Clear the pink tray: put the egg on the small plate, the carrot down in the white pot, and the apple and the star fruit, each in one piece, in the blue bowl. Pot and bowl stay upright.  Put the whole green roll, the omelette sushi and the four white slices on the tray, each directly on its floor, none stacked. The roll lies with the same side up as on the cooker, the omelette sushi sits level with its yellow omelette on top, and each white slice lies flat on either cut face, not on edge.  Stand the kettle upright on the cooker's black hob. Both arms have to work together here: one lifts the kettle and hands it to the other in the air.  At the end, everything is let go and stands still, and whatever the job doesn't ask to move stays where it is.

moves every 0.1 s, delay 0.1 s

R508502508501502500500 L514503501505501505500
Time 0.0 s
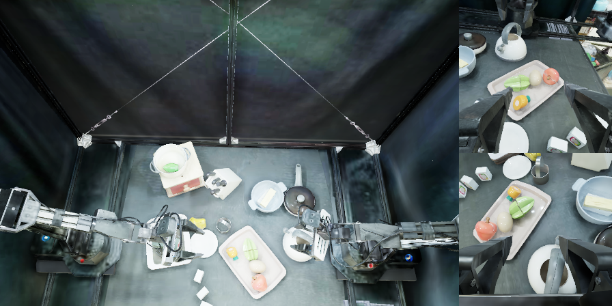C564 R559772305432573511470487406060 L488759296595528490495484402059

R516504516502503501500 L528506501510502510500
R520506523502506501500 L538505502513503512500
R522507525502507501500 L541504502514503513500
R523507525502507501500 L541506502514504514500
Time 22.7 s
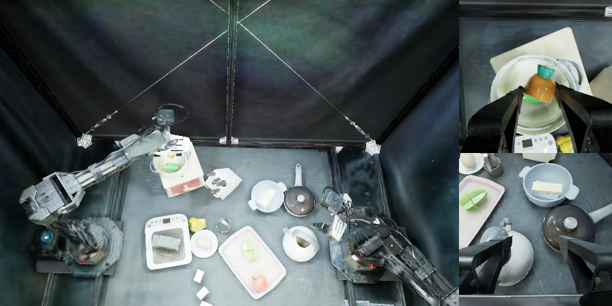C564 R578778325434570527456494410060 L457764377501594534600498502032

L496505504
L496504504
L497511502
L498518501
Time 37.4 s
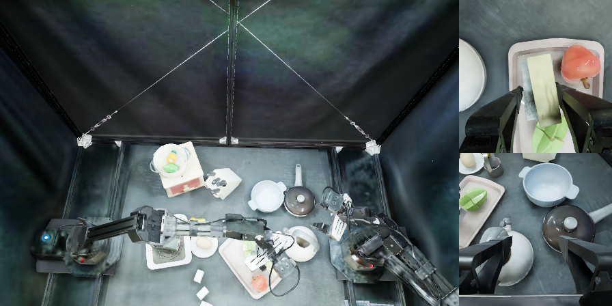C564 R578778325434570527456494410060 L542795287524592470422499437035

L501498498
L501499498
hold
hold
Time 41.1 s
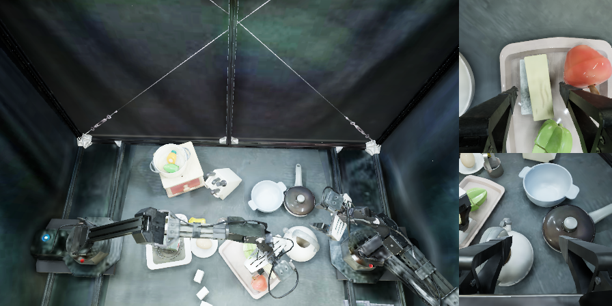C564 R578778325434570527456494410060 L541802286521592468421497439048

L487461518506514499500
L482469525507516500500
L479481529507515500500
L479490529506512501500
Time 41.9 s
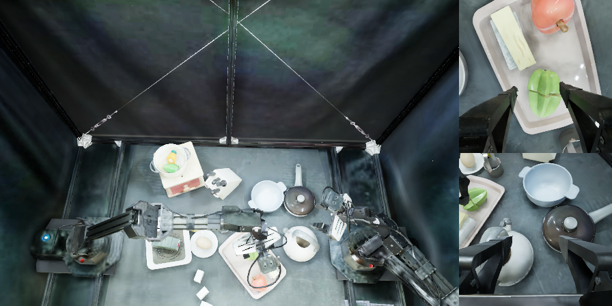C564 R578778325434570527456494410060 L530795296507597476406498466048

L494496511503505499500
L495495511502504499500
L496494511502503499500
L496494511502503499500
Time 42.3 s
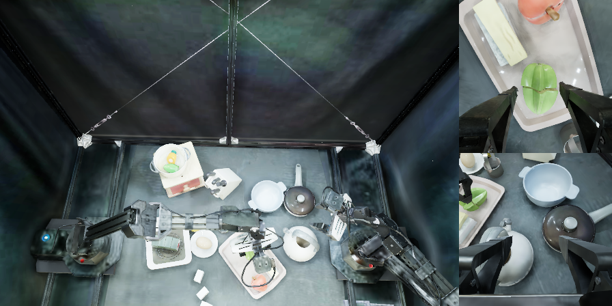C564 R578778325434570527456494410060 L527797298504598478404498472048

L496495510502503499500
L497495509502503499500
L499493508
L500492506
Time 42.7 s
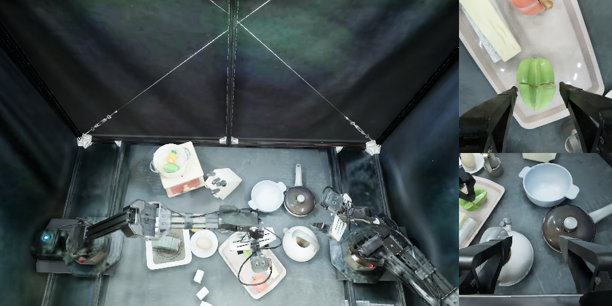C564 R578778325434570527456494410060 L526798300502598480403497477048

L501491505
L501491505
L501491505
L501490505
L501492504
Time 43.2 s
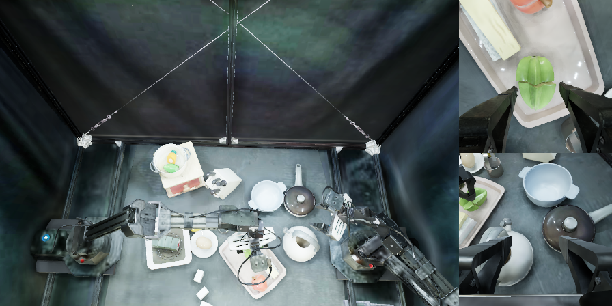C564 R578778325434570527456494410060 L526798301502598480403498477048

L500496502
L500498501
hold
hold
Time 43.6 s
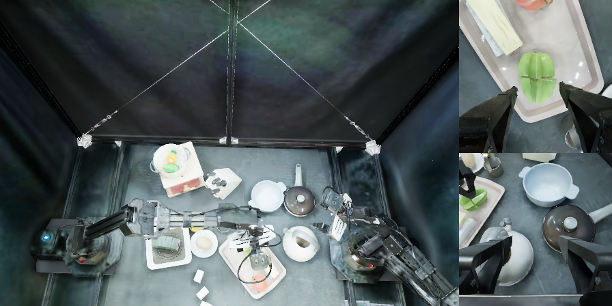C564 R578778325434570527456494410060 L526796301503598481403499477048

hold
L500508499500500500511
L499515497499500500511
L499519496499500500506
L499518496
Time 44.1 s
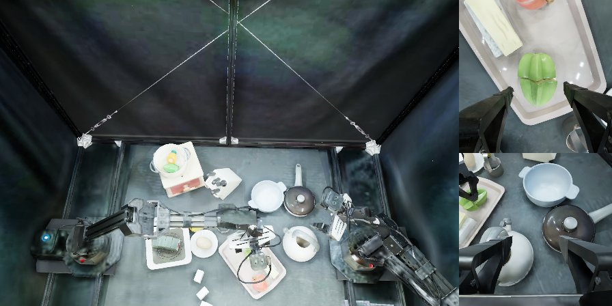C564 R578778325434570527456494410060 L526799301504598480403499476058

L499517496
L498514496
L498515495
L500516495
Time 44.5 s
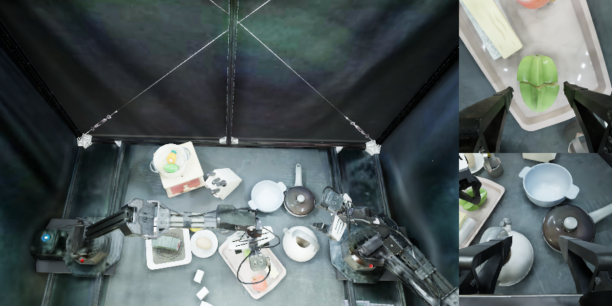C564 R578778325434570527456494410060 L526801301505598480403500476058

L500517494
L500520494
L500518493
L500515493
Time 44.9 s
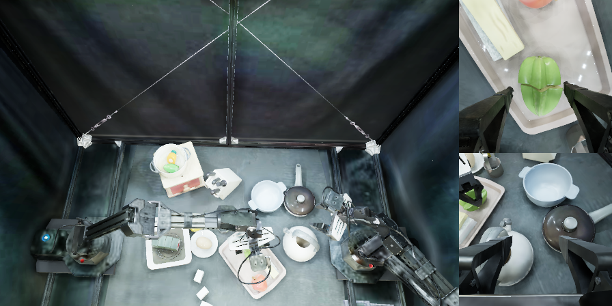C564 R578778325434570527456494410060 L527803301506598480403501476058

L500513494
L500511494
L500510494
L500509494
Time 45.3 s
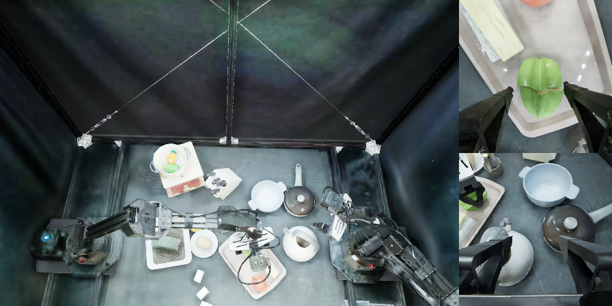C564 R578778325434570527456494410060 L526804301505598480403500476058

L500507495
L501504495
L501502498
hold
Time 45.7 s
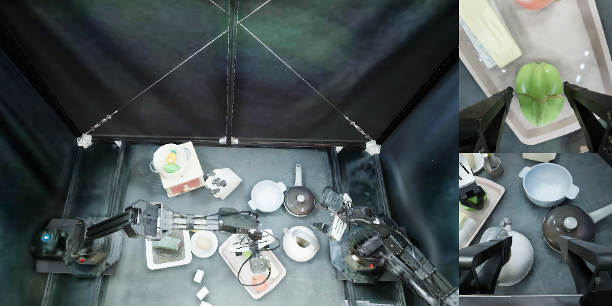C564 R578778325434570527456494410060 L526806300504598480403499476058

hold
hold
L499500500501500500460
L500500500500500500460
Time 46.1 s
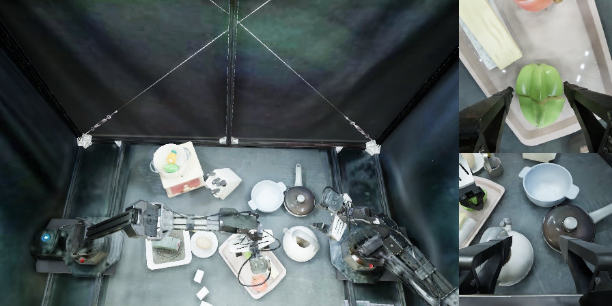C564 R578778325434570527456494410060 L527806300504598480403499476051

L500500500500500500460
L499500500500500500460
L499500500500500500460
L500500500500500500460
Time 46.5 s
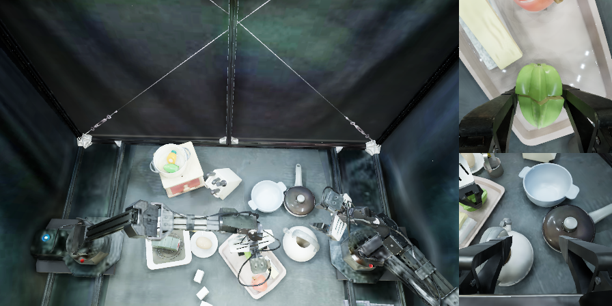C564 R578778325434570527456494410060 L527806300504598480403499476042

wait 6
L500484501500499500490
L501468502501499499490
L508461515502496495490
L514458526503494491490
L518465535504492490490
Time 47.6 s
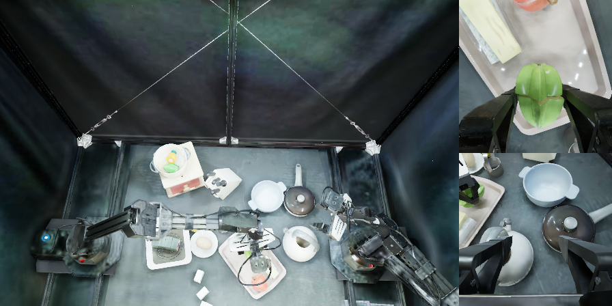C564 R578778325434570527456494410060 L527801301504598481403499476042

L518471543504491490490
L519474545503491490490
L519475544503491490490
L519477544504491490490
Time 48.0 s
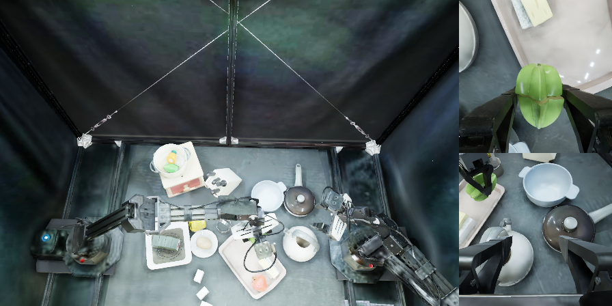C564 R578778325434570527456494410060 L532794312514598485406509468036

L518481543504491490470
L518485543504491491475
L517489544503491492475
L517492544503491492475
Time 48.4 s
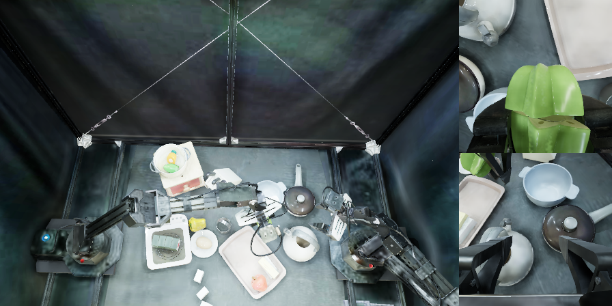C564 R578778325434570527456494410060 L538789325525596491410520461026

L517494546503491492490
L517495545503491492490
L517496545503491492490
L515503543504491492490
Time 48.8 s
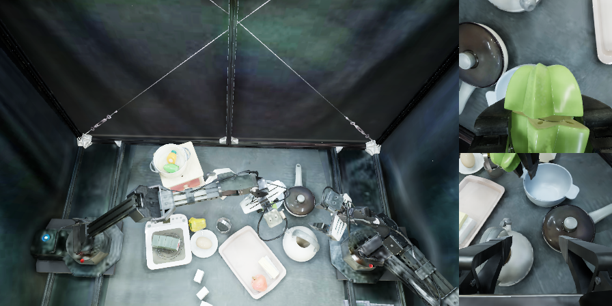C564 R578778325434570527456494410060 L543788338533594496415528455025

L514510539504491492490
L510507527502493494490
L505502517501496497490
L502497510501497498490
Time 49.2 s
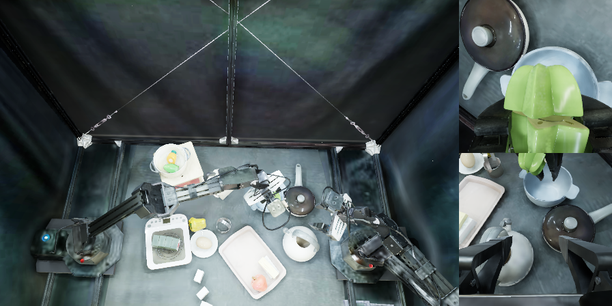C564 R578778325434570527456494410060 L547791347539592502421535450025

L502496508501497498490
L501497507
L500496506
L500498505
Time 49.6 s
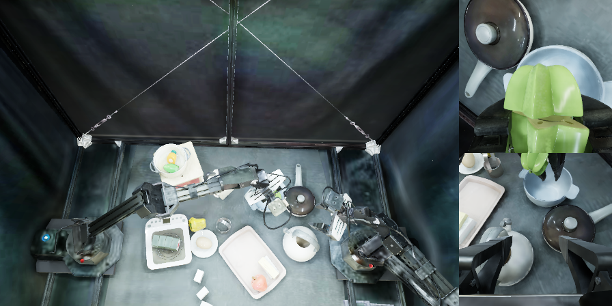C564 R578778325434570527456494410060 L548790348541591503422536449025

L499508505
L500516504
L500520503
L500514501
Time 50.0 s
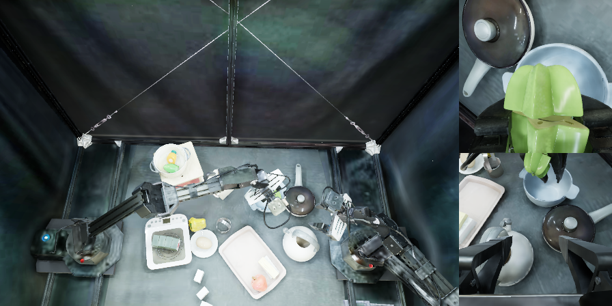C564 R578778325434570527456494410060 L548793349542591504423537448025

L500515500
L499517500
L499517500
L499516500
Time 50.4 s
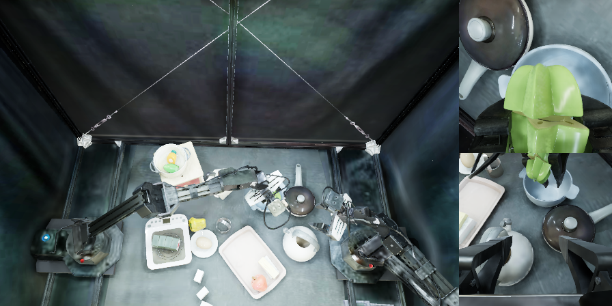C564 R578778325434570527456494410060 L549796349542591504423538448025

L499515500
L499515500
L499515500
L499513500
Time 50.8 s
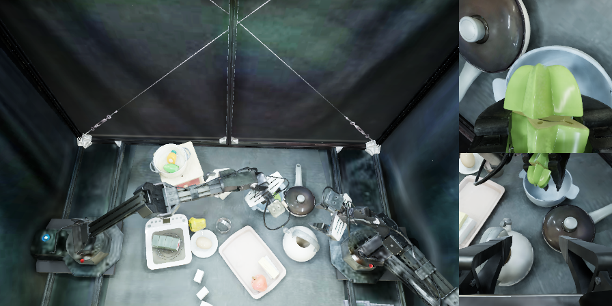C564 R578778325434570527456494410060 L549800350542591504423538448024

L499509500
L499507500
L499506500
L499505500
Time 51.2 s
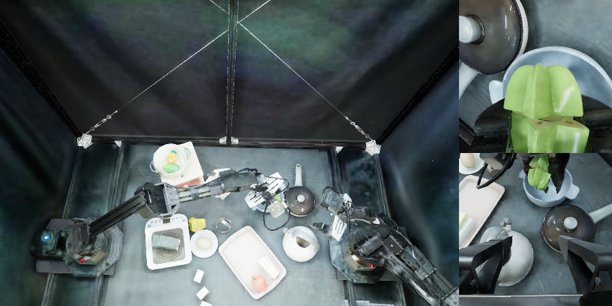C564 R578778325434570527456494410060 L549801350542591504423537448024

L499505500
L499504500
L499503500
hold
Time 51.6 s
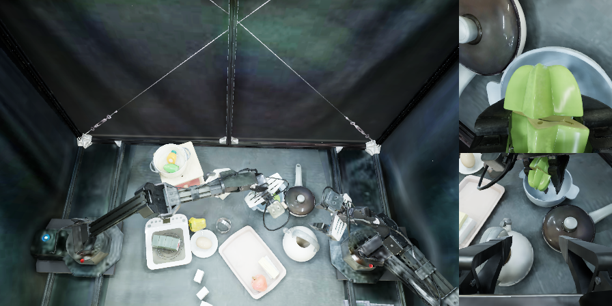C564 R578778325434570527456494410060 L549802350541591504423537448024

hold
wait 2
L500500501504507501490
L500500503509513503490
L500499504512515504490
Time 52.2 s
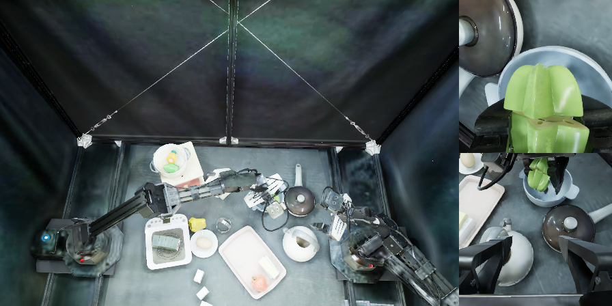C564 R578778325434570527456494410060 L548803350540591504420537453024

L501496504513516503490
L503494502513517502490
L503494500513517502490
L504494498513517502490
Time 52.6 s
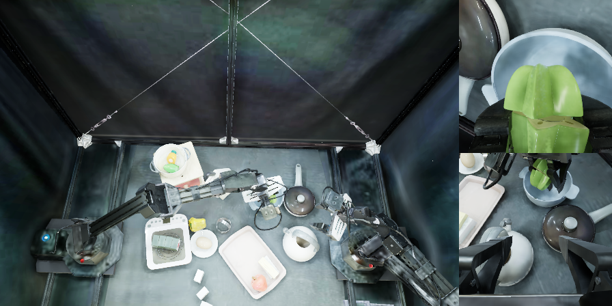C564 R578778325434570527456494410060 L547803353537592510411538476024

L503494497513518503490
L503494497513518503490
L502494498513517503490
L502493497513517503490
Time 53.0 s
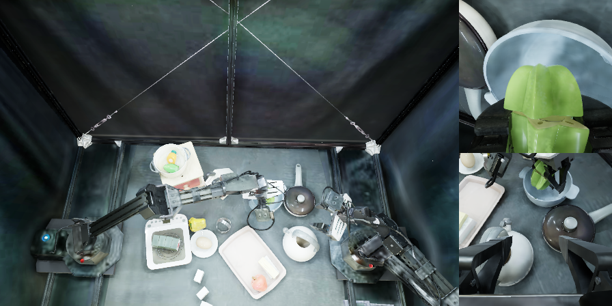C564 R578778325434570527456494410060 L547804355536592517407536501024

L503490497513518502490
L504487496513518501490
L505483496513518501490
L505482495513517501490
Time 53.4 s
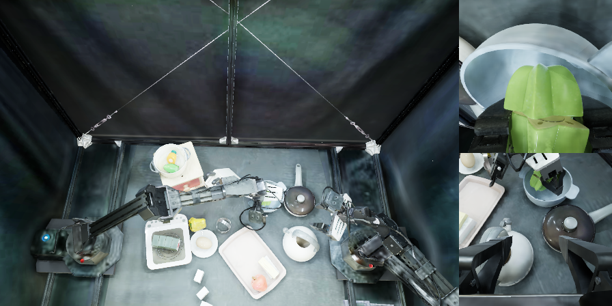C564 R578778325434570527456494410060 L547806356535591522408529526024

L505482494514518501490
L505484494514518501490
L505487495514518501490
L504490496510513501490
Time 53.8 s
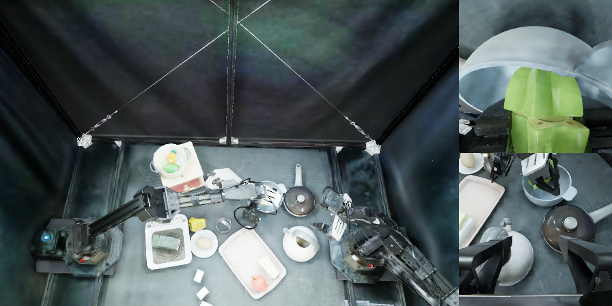C564 R578778325434570527456494410060 L547806356536589528415519549024

L504492496507509500490
L503493496505506499490
L503495495505506499490
L503493496504504499490
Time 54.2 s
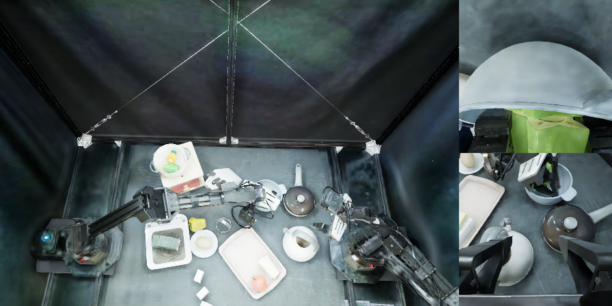C564 R578778325434570527456494410060 L547807356538587531420514558024

L503492496502503499490
L502492496
L502492496
L502492496
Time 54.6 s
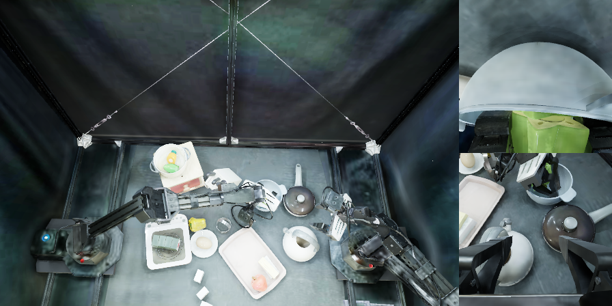C564 R578778325434570527456494410060 L548807356539586532422513561024

L502492496
L502492496
L502492497
L502493498
L501495499
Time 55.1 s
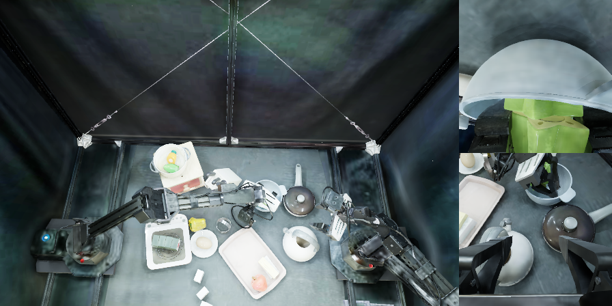C564 R578778325434570527456494410060 L548807355539586532422513561024

L501497500
hold
hold
hold
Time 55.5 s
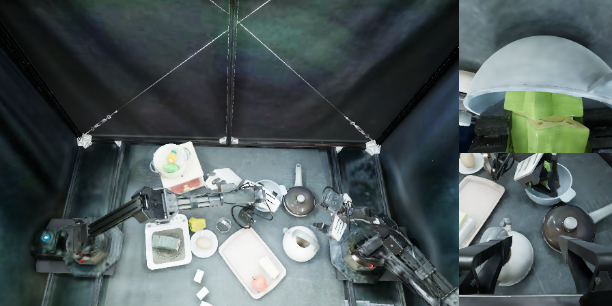C564 R578778325434570527456494410060 L548806355540586532422513561024

hold
hold
L500500500500500500514
L500500500500500500513
L500500500500500500510
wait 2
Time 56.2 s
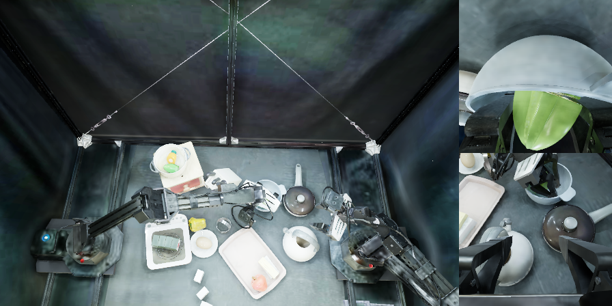C564 R578778325434570527456494410060 L548806355540586532422513561036

hold
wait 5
L500485500
L500471500
L501451500
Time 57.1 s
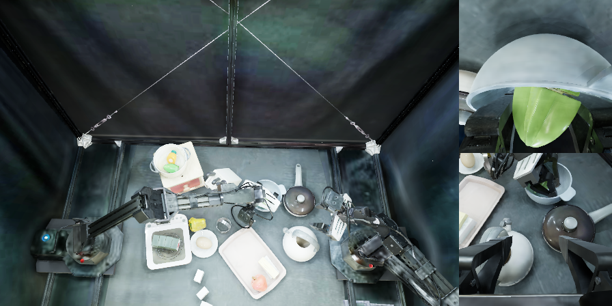C564 R578778325434570527456494410060 L547804355539586532422513562036

L503437500
L502455499
L502477499
L501495499
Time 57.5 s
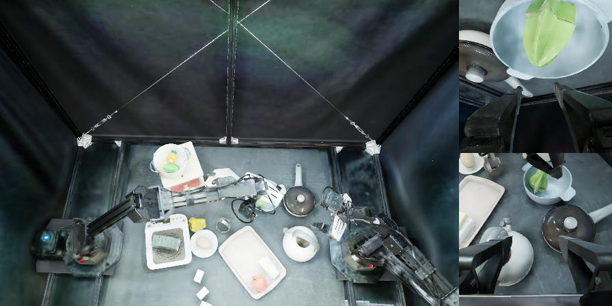C564 R578778325434570527456494410060 L548788355539586532422513561036

hold
L502498499
L502498500
L502499499
hold
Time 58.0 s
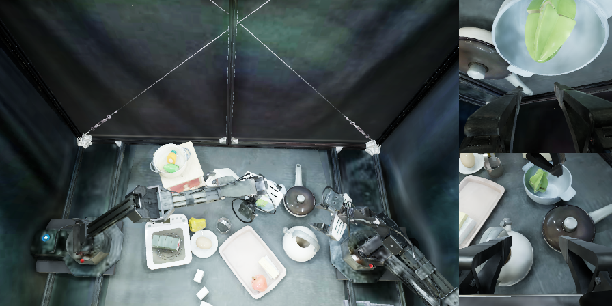C564 R578778325434570527456494410060 L548787355540586532422513561036

hold
hold
hold
L500502500
L500502500
L499502500
L499503500
L500503500
L499503500
L499502500
L499502500
L499502500
L499502500
L499502500
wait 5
L500502497495494500470
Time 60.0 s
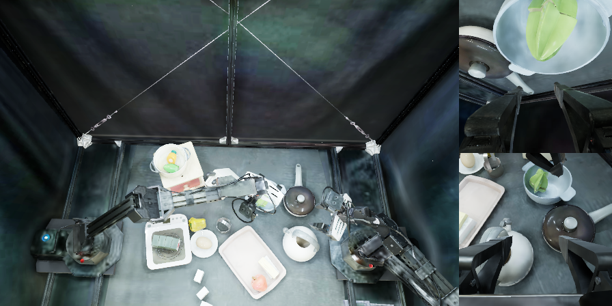C564 R578778325434570527456494410060 L548787355540586532422513561036

L499503494490488499470
L500504492487485498484
L501503491487484498500
L501503491486484498500
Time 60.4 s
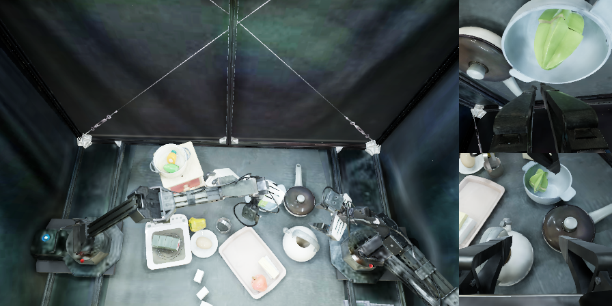C564 R578778325434570527456494410060 L547788353536589527415520548003

L501502491486484498500
L502502492486483498500
L502502492486483498500
L501502493486483498500
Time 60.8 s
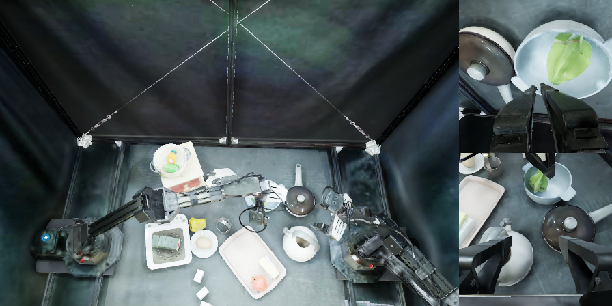C564 R578778325434570527456494410060 L547790349533593519407528526003

L501501494486483498500
L500502495486483498500
L499503497486483498500
L500503498486482498500
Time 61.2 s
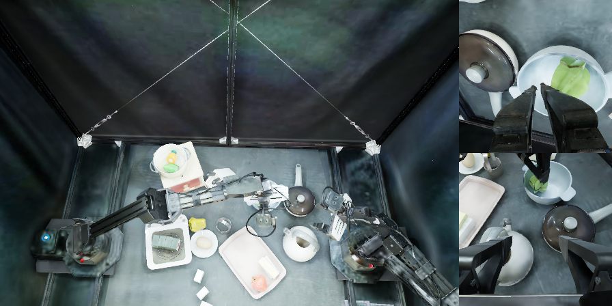C564 R578778325434570527456494410060 L547792344531595509405531502003

L500502499485482498500
L500501499486483497500
L500501499487484497500
L500500501490488498500
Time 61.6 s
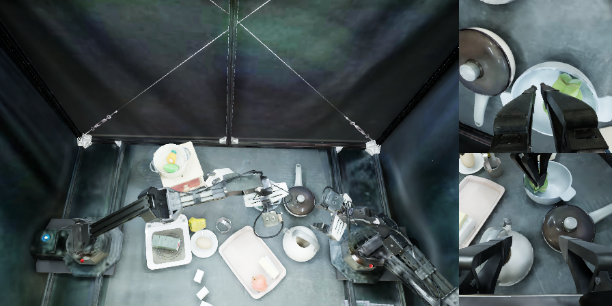C564 R578778325434570527456494410060 L547794341532595499408531477003

L500496500490488498500
L499497499489486498500
L499497501491488498500
L500493504495493498500
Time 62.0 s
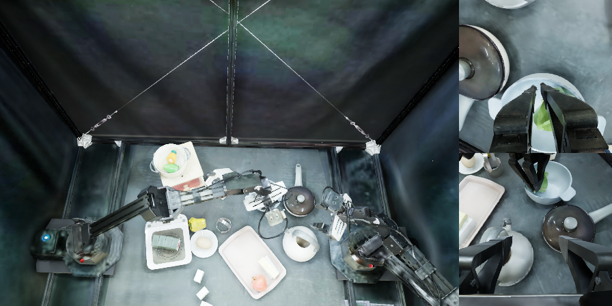C564 R578778325434570527456494410060 L546797339532594492412526459003

L501487506499497497500
L501487506500498497500
L502487505500498497500
L502486505500498497500
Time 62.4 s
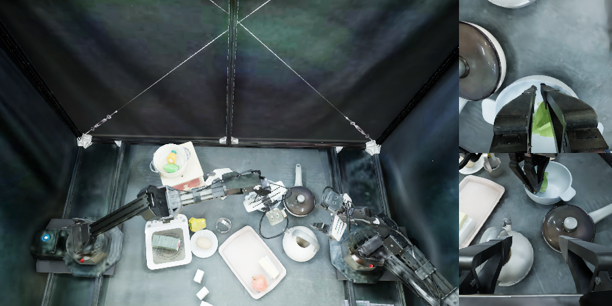C564 R578778325434570527456494410060 L546797339533594491413526458003

L501489505
L501493504
L500498503
hold
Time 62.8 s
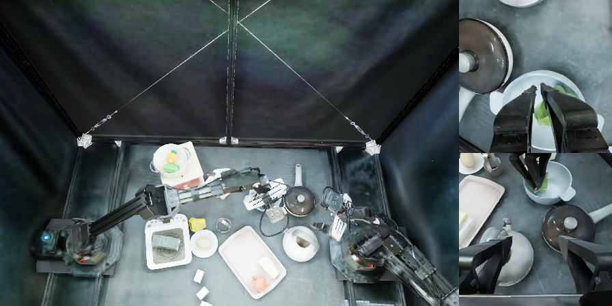C564 R578778325434570527456494410060 L547794340535593492415528456003

hold
hold
L493498498502500500500
L486498497504499500500
L489498497503500500500
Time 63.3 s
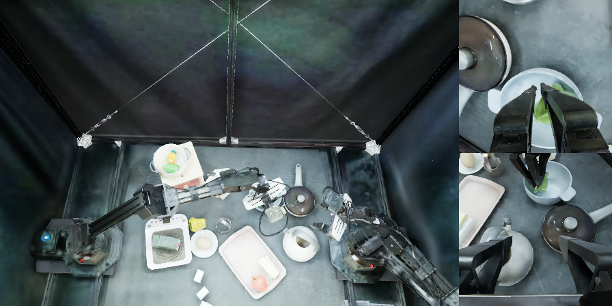C564 R578778325434570527456494410060 L545794341535593493415528456003

L495500502503500500500
L498503505
L499504507
L499503507502501501500
